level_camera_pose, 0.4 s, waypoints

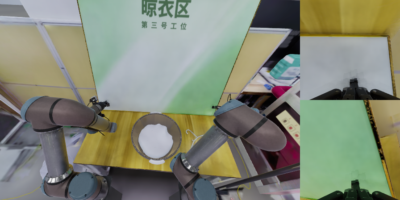R 607 821 698, -44 60 67, 87 47 14, 0. L -399 821 745, 4 50 86, -100 0 5, 0. Camera 942, 2 72 69, 100 -2 0
R652705425456560567587547514000 L400705436504550586400500505000

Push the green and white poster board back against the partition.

R651705431460560569587548510000 L401705444504550586400500504000
